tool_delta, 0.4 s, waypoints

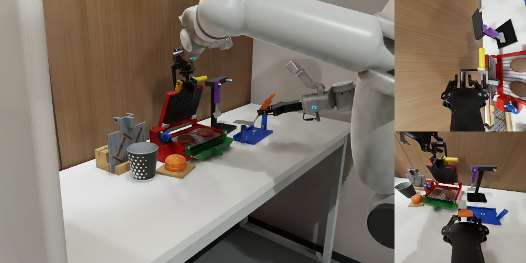R 213 337 1189, -85 29 44, 45 -1 89, 16. L -54 195 1214, -24 43 87, 38 87 -33, 31. Camera 467, 0 32 95, 100 0 0

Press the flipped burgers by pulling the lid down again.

R500500500500500500484 L499500500500500500491
